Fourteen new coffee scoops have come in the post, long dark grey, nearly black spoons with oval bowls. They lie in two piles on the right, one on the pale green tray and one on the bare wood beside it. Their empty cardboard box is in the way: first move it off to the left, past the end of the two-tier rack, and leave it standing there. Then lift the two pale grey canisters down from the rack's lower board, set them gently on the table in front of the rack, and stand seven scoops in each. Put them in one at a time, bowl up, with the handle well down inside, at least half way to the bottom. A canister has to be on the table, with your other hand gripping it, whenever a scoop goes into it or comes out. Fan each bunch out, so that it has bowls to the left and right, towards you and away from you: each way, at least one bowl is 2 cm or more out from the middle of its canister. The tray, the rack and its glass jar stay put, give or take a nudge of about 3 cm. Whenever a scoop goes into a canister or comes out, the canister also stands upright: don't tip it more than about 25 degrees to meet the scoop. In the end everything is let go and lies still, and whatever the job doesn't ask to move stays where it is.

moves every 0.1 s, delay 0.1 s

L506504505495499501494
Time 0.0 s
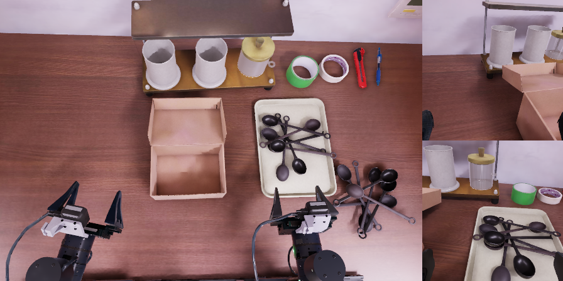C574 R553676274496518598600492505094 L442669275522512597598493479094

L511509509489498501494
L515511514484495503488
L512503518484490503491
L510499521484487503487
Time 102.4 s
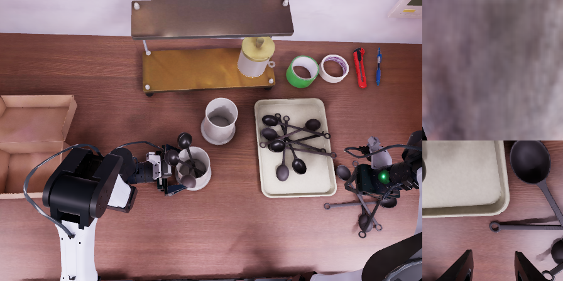C574 R596694277479598498597521487034 L494705291600505508508501400084

R535500497493514494500
R537501495492516494500
R539501495491517494500
R535501497493515495500
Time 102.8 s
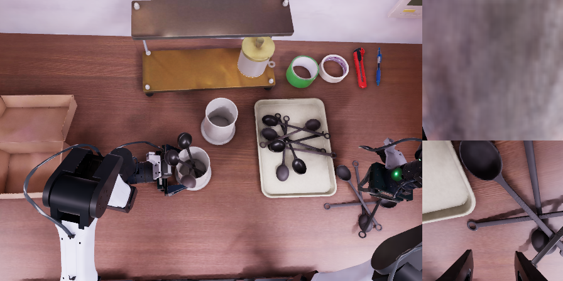C574 R606696276481598492594516470034 L494705291600505508508501400084

R533502495492514495500
R529499495493512496500
R530499496494512495500
R526499496494511496500
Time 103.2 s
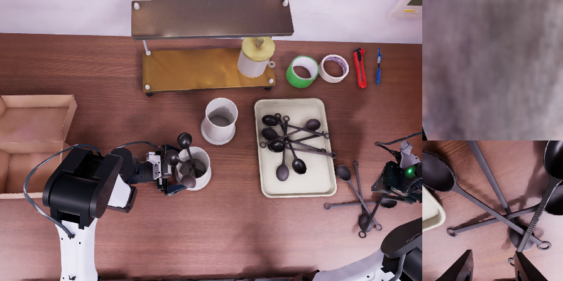C574 R617698274482597486589509455034 L494705291600505508508501400084

R519499497496508496500
R517499498497506497500
R515498497497506497500
R516498497497506497500
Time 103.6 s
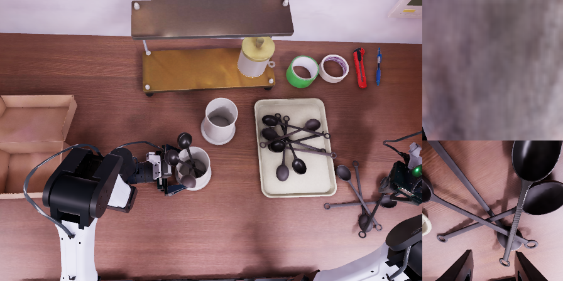C574 R621699274483597483586506450034 L494705291600505508508501400084

R515498496497506497500
R514498497497505497500
R514497497497505498500
R512497497498504498500
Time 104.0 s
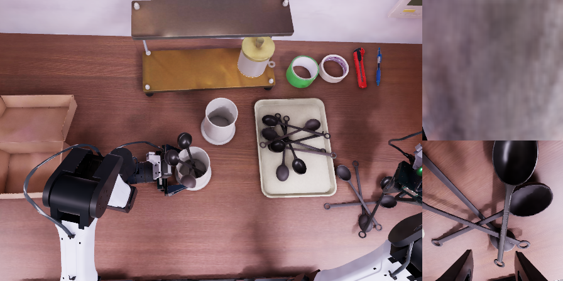C574 R624699273483597481584504446034 L494705291600505508508501400084

R510498498499503498500
R507497498499502498500
R506497499
R506497499
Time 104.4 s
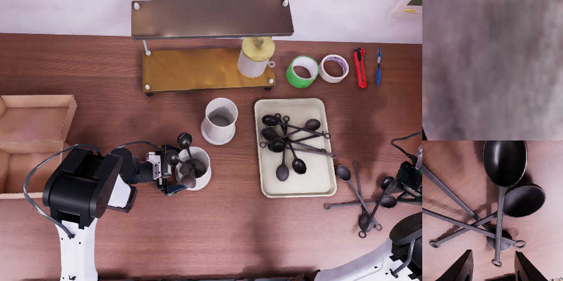C574 R625699273484597480583502444034 L494705291600505508508501400084

R505497499
R504497498
R503498498
R502499499
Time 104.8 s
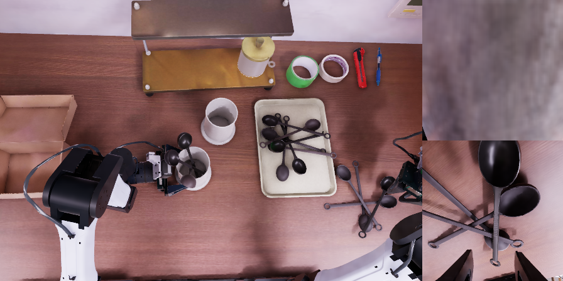C574 R626699273484597480583501444034 L494705291600505508508501400084

hold
hold
hold
R498513500
R498524499
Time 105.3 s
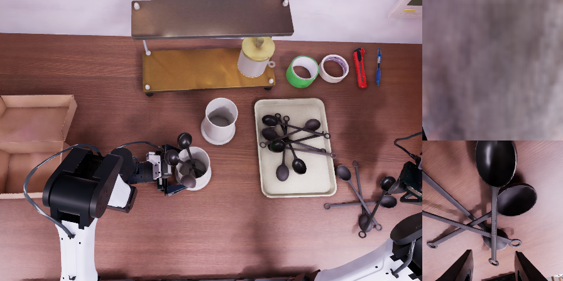C574 R627699272485597480582501443034 L494705291600505508508501400084

R495530497498500502500
R492528495497500503500
R494524496498500502500
R494520497
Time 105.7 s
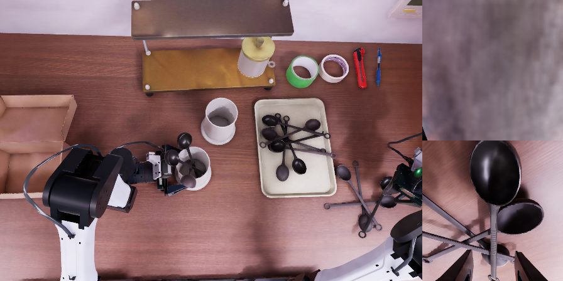C574 R627707273485597480582501443034 L494705291600505508508501400084

R495517497
R494516497
R494515497
R494514497
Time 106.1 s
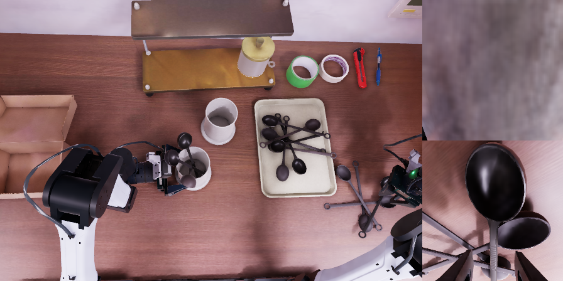C574 R627710273485597480582501443034 L494705291600505508508501400084

R495513497
R495512497
R495511496
R495509496
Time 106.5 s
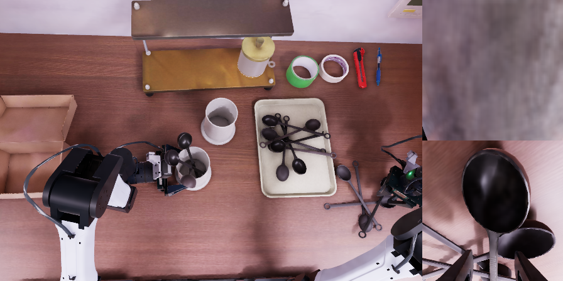C574 R627713273485597480582501443034 L494705291600505508508501400084

R495507496
R496506497
R496506497
R496506497
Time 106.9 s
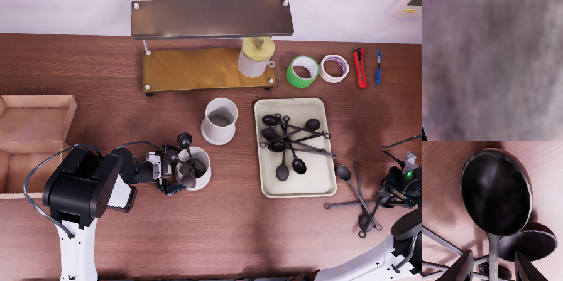C574 R627713272485597479582501443034 L494705291600505508508501400084

R496505497
R497503498
hold
hold
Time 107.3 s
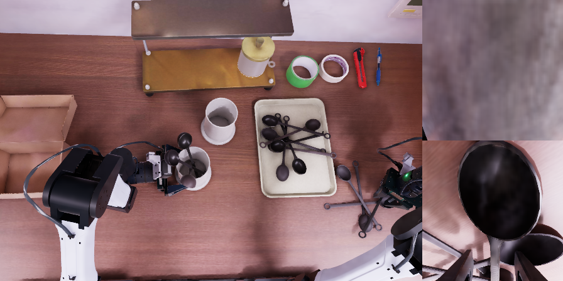C574 R626715271484596478582501443034 L494705291600505508508501400084

hold
hold
R500499501500499500466
R500499501500499500466
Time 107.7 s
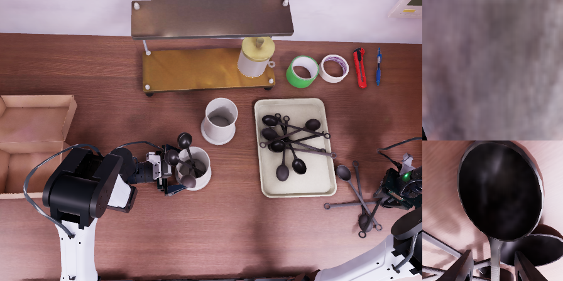C574 R626715271484596478582501443022 L494705291600505508508501400084

R501499501500500500490
R501499501500500500490
R501499501501500500490
R502496503
R503492504
R504486504
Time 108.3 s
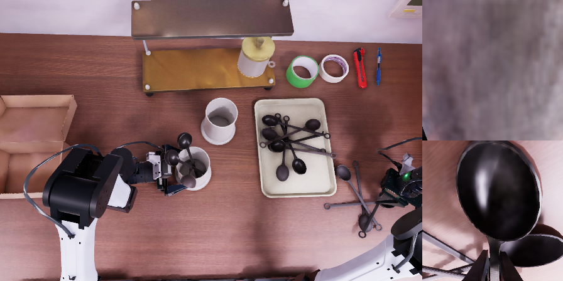C574 R626714271484596478582501443010 L494705291600505508508501400084

R504481505
R503474504
R503468503
R502465502
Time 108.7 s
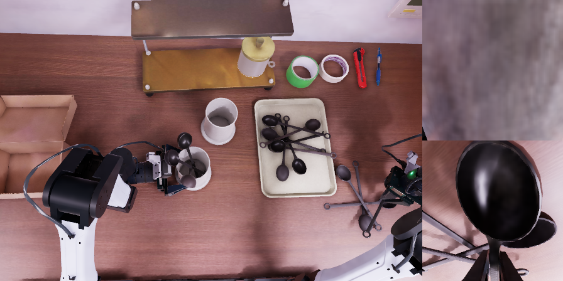C574 R626710272482596477582502443010 L494705291600505508508501400084

R501462502503500497490
R502469502503500497490
R503474504504500496490
R504480504504500496490
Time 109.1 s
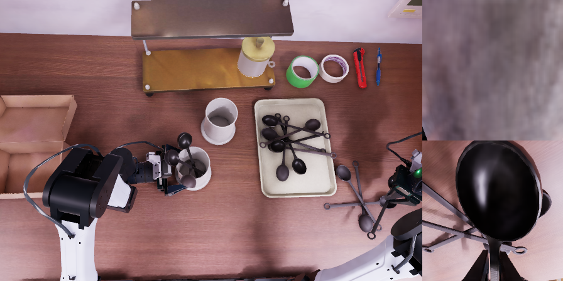C574 R625704271480595475582502443010 L494705291600505508508501400084

R503482503504500496490
R503482503504500496490
R503482503504500496490
R502485503503500497490
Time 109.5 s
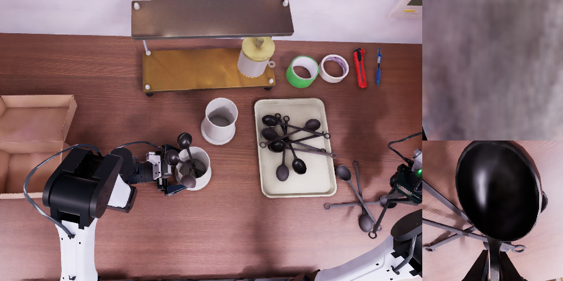C574 R626703271482596477582502443010 L494705291600505508508501400084

R502491502
R501497501
hold
hold
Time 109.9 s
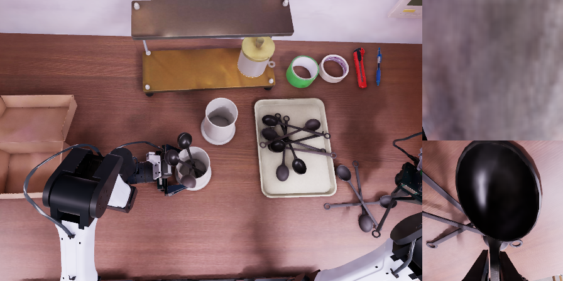C574 R626699272484596479582501443010 L494705291600505508508501400084

hold
R489497501504497500490
R479493502508494500490
R465489502513490501490
R456487505516487503490
R460492505513488504490
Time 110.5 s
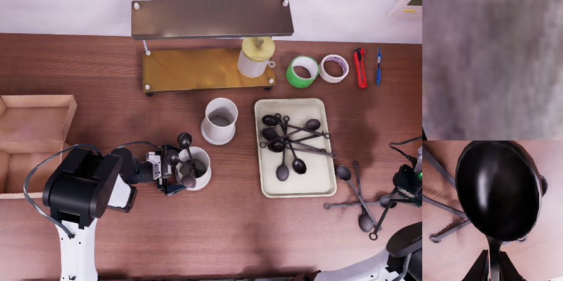C574 R621696271489598486585502448010 L494705291600505508508501400084

R459494506513488505490
R456497506514487506490
R460498504512489506490
R459494505513487506490
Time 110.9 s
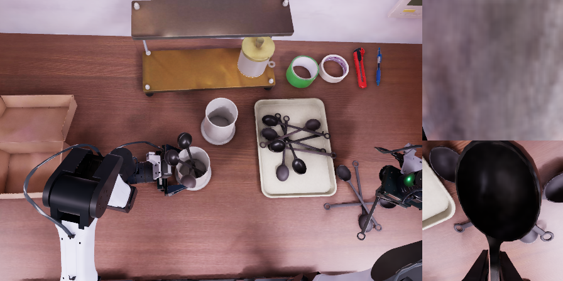C574 R608691273489599501592510461010 L494705291600505508508501400084

R457494506514486506490
R462497505512488506490
R460496506513487507490
R457496505514486507490
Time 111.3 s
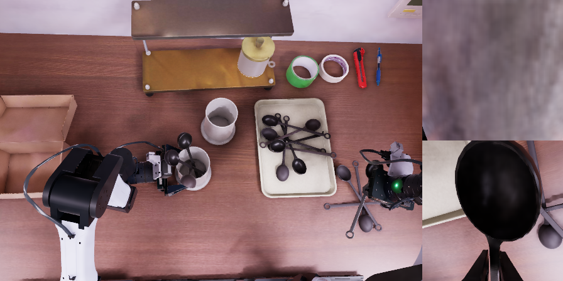C574 R599686274488598514595515474010 L494705291600505508508501400084

R462498504511488507490
R460495505513487507490
R457496506514485507490
R462499504510487507490
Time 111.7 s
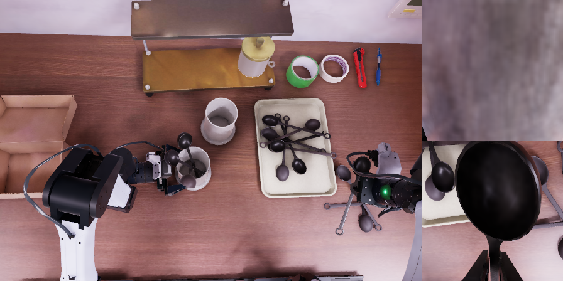C574 R588683276484595525598519490010 L494705291600505508508501400084

R461496505511486508490
R458496505513485508490
R463498503510487508490
R461495503511486508490
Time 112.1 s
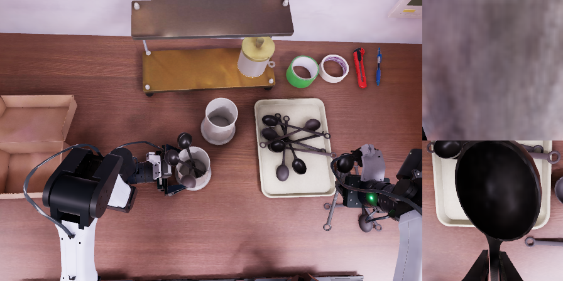C574 R579680277478592534598521504010 L494705291600505508508501400084

R458495504512484509490
R464499502509487508490
R462496503510486509490
R458496503511484509490
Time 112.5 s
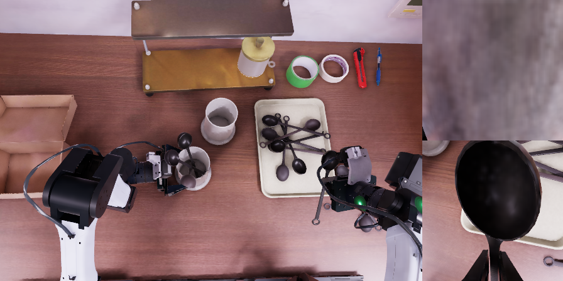C574 R568676279470585543595522521010 L494705291600505508508501400084

R464498502509486509490
R462496501510485509490
R458495502511483510490
R465498500507486509490
